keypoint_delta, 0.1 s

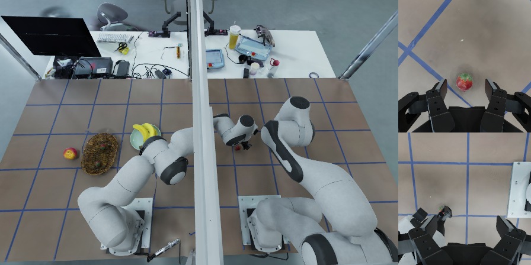R 375 924 439, 1 100 -1, 4 -1 -100, 85. L 284 1176 544, 11 99 8, 68 -2 -74, 57. Camera 1244, 2 88 47, 100 -2 0

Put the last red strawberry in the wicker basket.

L500515501503500495497501502
